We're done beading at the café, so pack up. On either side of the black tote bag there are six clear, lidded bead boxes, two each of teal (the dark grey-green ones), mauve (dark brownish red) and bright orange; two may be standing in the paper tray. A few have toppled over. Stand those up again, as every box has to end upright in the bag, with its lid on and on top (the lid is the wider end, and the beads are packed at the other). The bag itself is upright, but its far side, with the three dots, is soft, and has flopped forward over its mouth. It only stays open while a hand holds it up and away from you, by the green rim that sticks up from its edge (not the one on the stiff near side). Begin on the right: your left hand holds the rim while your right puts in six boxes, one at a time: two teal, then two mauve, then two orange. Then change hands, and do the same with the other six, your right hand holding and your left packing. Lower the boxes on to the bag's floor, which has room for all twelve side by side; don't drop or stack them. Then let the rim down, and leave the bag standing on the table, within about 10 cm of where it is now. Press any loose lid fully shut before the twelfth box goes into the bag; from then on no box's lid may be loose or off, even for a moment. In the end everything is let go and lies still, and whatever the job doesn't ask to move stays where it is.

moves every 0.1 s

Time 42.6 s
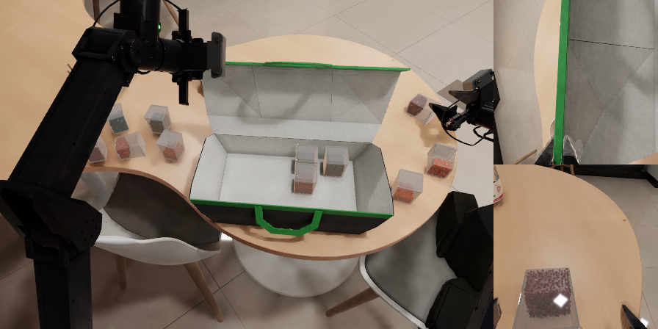C556 R620660408447528580583500556077 L479613391557559557492573432005

R481518515511491508500
R487520509510490507500
R497517501507493504495
R504514495503497502495
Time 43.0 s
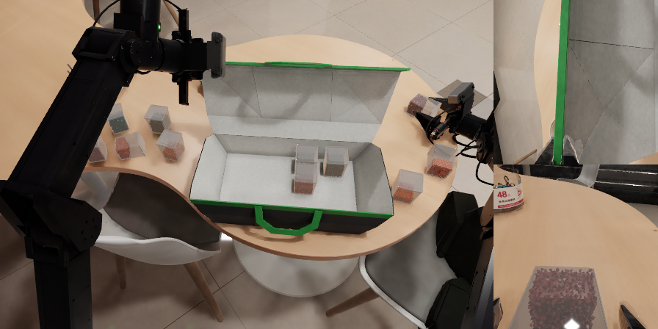C556 R615669410436516575576501565074 L479613391557559557492573432005

R505503497502500500484
R502499500502501500486
R499500502501501500469
R499500502500501500476
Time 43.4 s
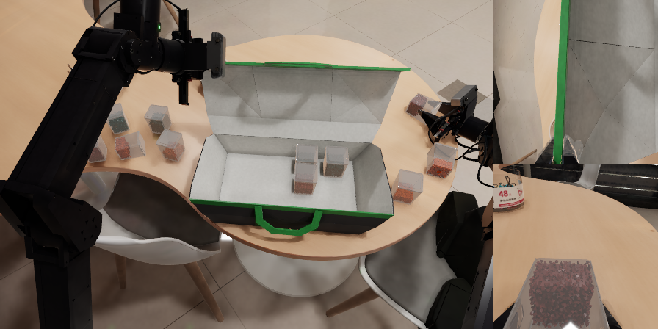C556 R617669409436514576576499565049 L479613391557559557492573432005

R500500501500501500487
R500500501500501500488
R500500501500501500488
R500500501500501500488
R500486501498500499490
